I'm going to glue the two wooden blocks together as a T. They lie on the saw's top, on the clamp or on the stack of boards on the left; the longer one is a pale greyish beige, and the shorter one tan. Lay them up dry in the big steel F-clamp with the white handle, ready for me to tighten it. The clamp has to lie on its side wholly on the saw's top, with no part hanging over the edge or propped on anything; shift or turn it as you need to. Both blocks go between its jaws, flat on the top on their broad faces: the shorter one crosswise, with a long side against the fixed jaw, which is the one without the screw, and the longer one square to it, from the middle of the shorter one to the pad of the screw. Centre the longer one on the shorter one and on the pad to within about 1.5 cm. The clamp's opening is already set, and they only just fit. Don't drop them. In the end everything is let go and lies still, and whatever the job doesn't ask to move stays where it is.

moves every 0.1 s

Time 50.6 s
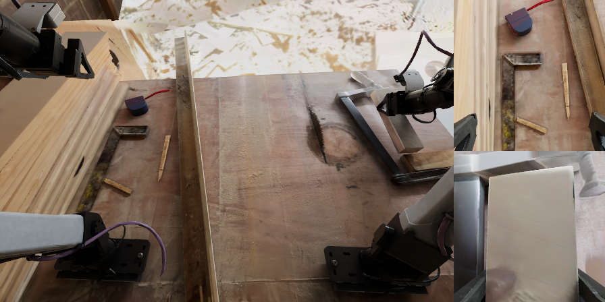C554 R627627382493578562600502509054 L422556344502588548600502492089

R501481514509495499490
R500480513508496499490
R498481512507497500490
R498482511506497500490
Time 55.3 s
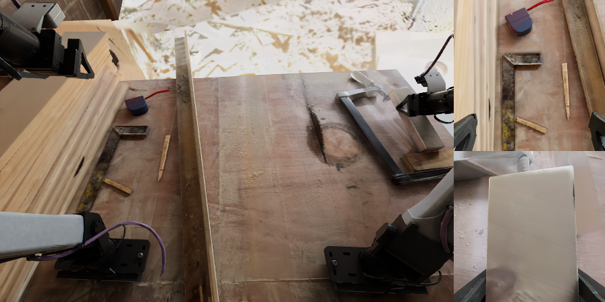C554 R646631385494577564599499512054 L422556344502588548600502492090

R496529497488498500490
R496528497488498500490
R496528497488499501490
R496529495488499501490
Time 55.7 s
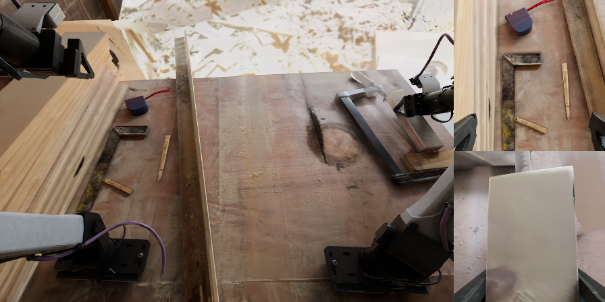C554 R646634386494581559599498512054 L422556344502588548600502492090

R496529495488499501490
R496528494488499501490
R496527495488499501490
R495524494490499501490
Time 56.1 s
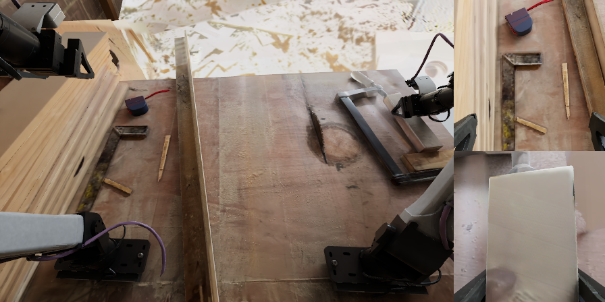C554 R646637386495584554599498512054 L422556344502588548600502492090

R495522494492498501490
R495520493493498501490
R496520494494498501490
R496519494494499501490
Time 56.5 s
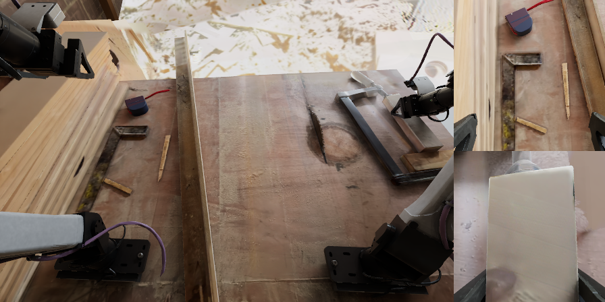C554 R646637386495585552599498512054 L422556344502588548600502492090

R496519494494499502490
R496517495495499502490
R497511496496499501490
R498504498
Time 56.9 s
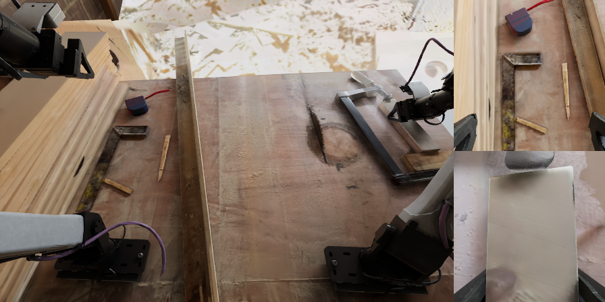C554 R645641384494587548599500513054 L422556344502588548600502492090

R499501499
hold
hold
hold
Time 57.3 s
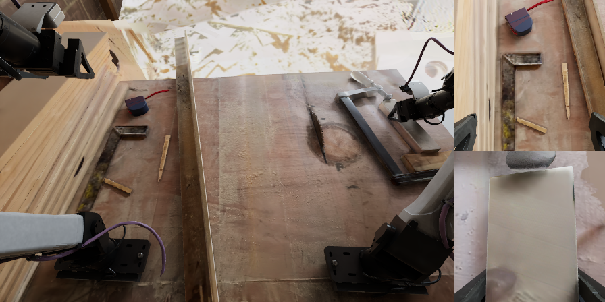C554 R645641384494588548599500513054 L422556344502588548600502492090

R500501499500500500516
R500501499500500500516
R500501499500500500515
hold
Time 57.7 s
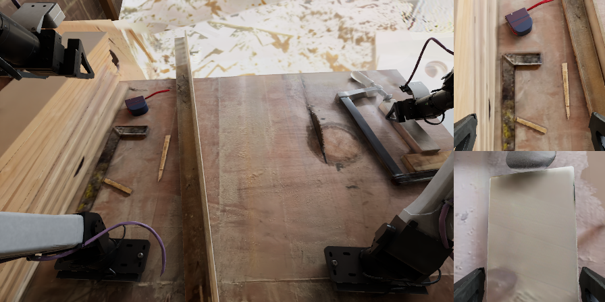C554 R645641384494588548599500513069 L422556344502588548600502492090

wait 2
R500496499
R500491499
R501476495500500501521
R502462491500501500521
R504443480501501500511
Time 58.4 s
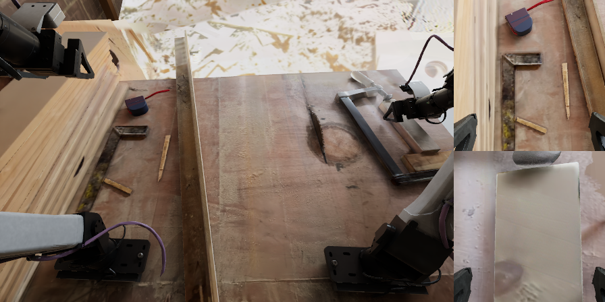C554 R644639383492589546599502514089 L422556344502588548600502492090

R504427469
R507418459503500498500
R506420452
R499435453
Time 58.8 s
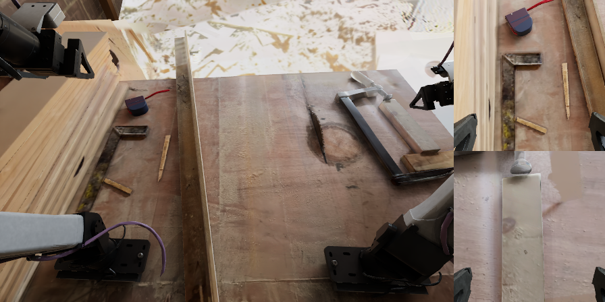C554 R649616373498587549599496512089 L422556344502588548600502492090

R493450456499498504500
R490463464499498505500
R490466471500498504500
R492469480501498502500
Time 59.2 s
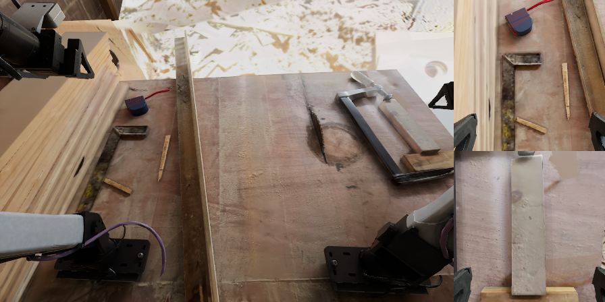C554 R649607362495589546599499512089 L422556344502588548600502492090

R494471487503499501500
R495476493503499501500
R495481495503499501500
R496483497504499501500
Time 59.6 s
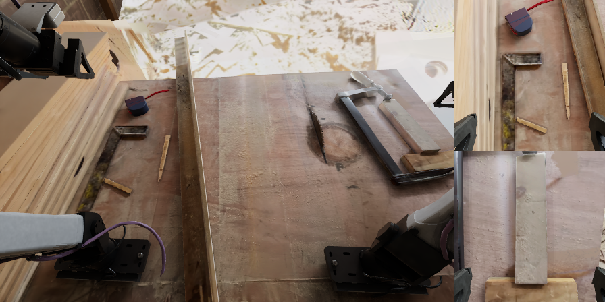C554 R648604360494589545599500513089 L422556344502588548600502492090

R497484498504500501500
R497485498504500501500
R497485498504500500500
R498485499504500500500
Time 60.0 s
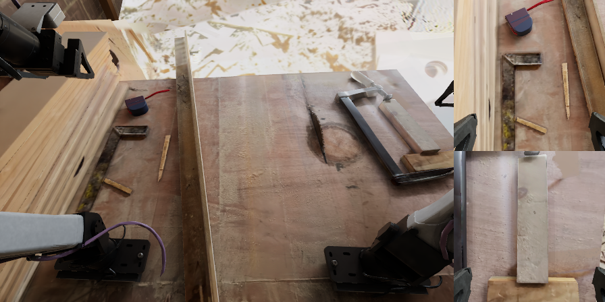C554 R648602359494588546599500513089 L422556344502588548600502492090

R498489500
R498495500
hold
R500503500
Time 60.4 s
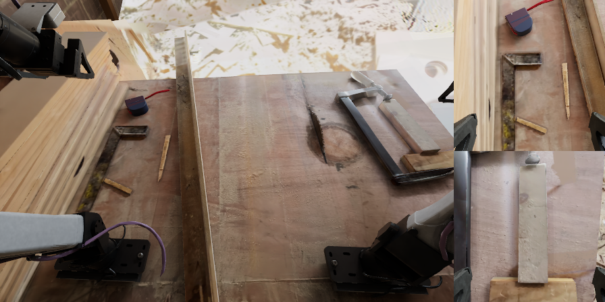C554 R647600360494587549599500513089 L422556344502588548600502492090

R501503500
R501503500
R501503500
R501503500
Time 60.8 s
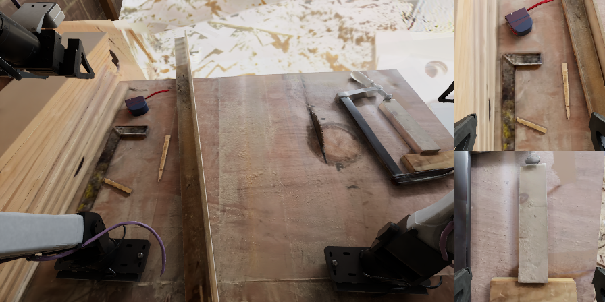C554 R647600360494587549599500513089 L422556344502588548600502492090

R501503500
R501503500
R501503500
R500503500
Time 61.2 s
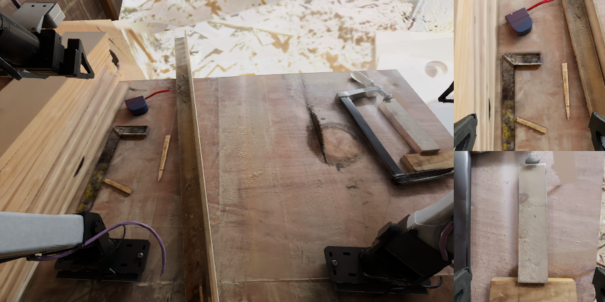C554 R647600359494587549599500513089 L422556344502588548600502492090

R500503500
R500503500
R500503500
R500503500
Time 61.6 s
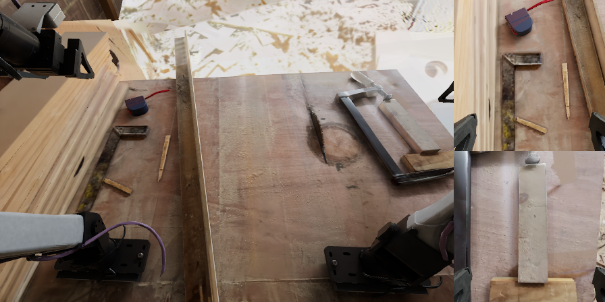C554 R647600359494587549599500513089 L422556344502588548600502492090

R500503500
R500502500
R500502500
R500502500
R500502500
R500502500
done
